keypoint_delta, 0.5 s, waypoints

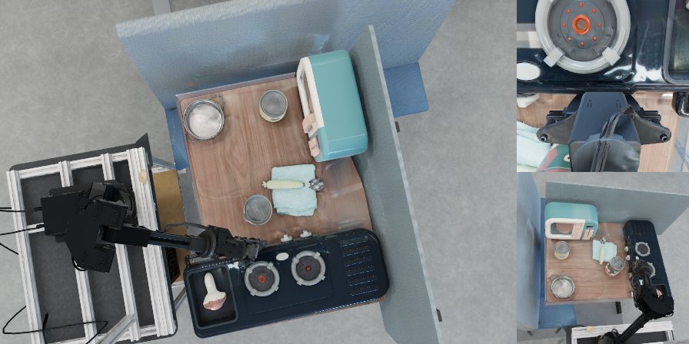R -23 933 -130, 10 99 -11, -98 8 -21, 28. Camera 964, 0 100 5, 100 0 0

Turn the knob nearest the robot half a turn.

R467506492554475512571498516
